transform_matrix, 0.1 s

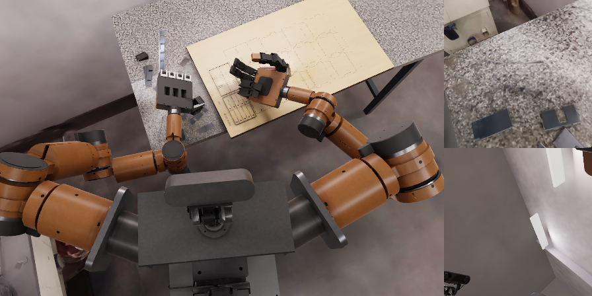R 497 -149 210, 20 52 83, 7 -85 52, 57, tips -96 -73 150, -108 -131 153, -84 -149 151, -37 -90 44, -19 -109 35. L 458 104 38, 2 13 -99, 85 52 8, 16, tips -95 81 142, -91 106 140, -56 108 137, -37 91 42, -19 109 34. Camera -159 -22 1264, 31 -1 -95, -9 -100 -1
right matrix: -0.978 0.069 0.198 0.497 0.045 -0.852 0.521 -0.149 0.205 0.518 0.830 0.210; gripper: 0.057; thumb: -0.096 -0.073 0.150; index: -0.108 -0.131 0.153; middle: -0.084 -0.149 0.151; ring: -0.037 -0.090 0.044; little: -0.019 -0.109 0.035
left matrix: -0.521 0.853 0.016 0.458 0.847 0.515 0.130 0.104 0.103 0.081 -0.991 0.038; gripper: 0.016; thumb: -0.095 0.081 0.142; index: -0.091 0.106 0.140; middle: -0.056 0.108 0.137; ring: -0.037 0.091 0.042; little: -0.019 0.109 0.034

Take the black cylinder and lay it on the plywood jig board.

right matrix: -0.978 0.068 0.198 0.497 0.046 -0.852 0.522 -0.149 0.204 0.519 0.830 0.210; gripper: 0.055; thumb: -0.096 -0.074 0.149; index: -0.109 -0.131 0.153; ring: -0.037 -0.090 0.043
left matrix: -0.523 0.852 0.015 0.458 0.846 0.517 0.128 0.104 0.102 0.080 -0.992 0.040; gripper: 0.015; index: -0.091 0.106 0.141; ring: -0.037 0.091 0.043
